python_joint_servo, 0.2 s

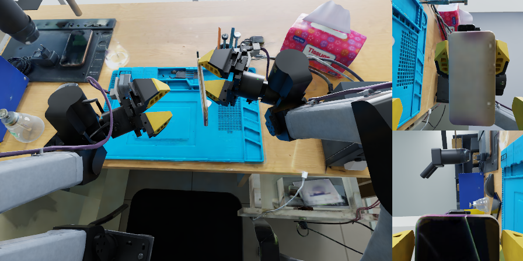R joints 25 122 58 64 -52 93, 399 69 151, 23 97 1, -4 2 -100, 70. L joints 6 84 19 50 60 -77, 318 147 143, 58 -80 -13, 7 -11 99, 93. Camera 79 17 552, 40 12 -91, 13 -99 -7
right.servo_j([0.429, 2.124, 1.021, 1.118, -0.912, 1.625])
right.gripper.move(0.070)
left.servo_j([0.112, 1.469, 0.338, 0.869, 1.039, -1.343])
left.gripper.move(0.093)

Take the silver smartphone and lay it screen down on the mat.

right.servo_j([0.427, 2.119, 1.025, 1.113, -0.907, 1.618])
right.gripper.move(0.028)
left.servo_j([0.066, 1.529, 0.322, 1.117, 1.057, -1.485])
